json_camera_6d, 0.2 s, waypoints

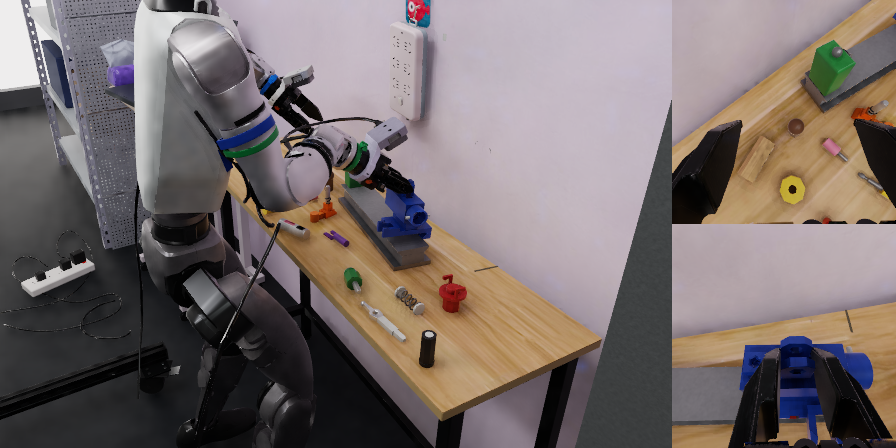R 121 -67 1062, 78 35 51, 33 46 -82, 22. L -46 -213 1288, 76 63 17, -20 47 -86, 80. Camera 585, 0 -88 -48
{"right": {"position": [0.121, -0.067, 1.062], "rotation": [0.525, -0.816, -0.242, 0.335, 0.460, -0.822], "gripper": 0.022}, "left": {"position": [-0.046, -0.213, 1.288], "rotation": [0.624, -0.615, -0.482, -0.199, 0.472, -0.859], "gripper": 0.080}}

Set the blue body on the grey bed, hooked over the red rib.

{"right": {"position": [0.121, -0.068, 1.063], "rotation": [0.525, -0.816, -0.242, 0.335, 0.459, -0.823], "gripper": 0.000}, "left": {"position": [-0.046, -0.213, 1.289], "rotation": [0.623, -0.615, -0.483, -0.199, 0.472, -0.859], "gripper": 0.080}}
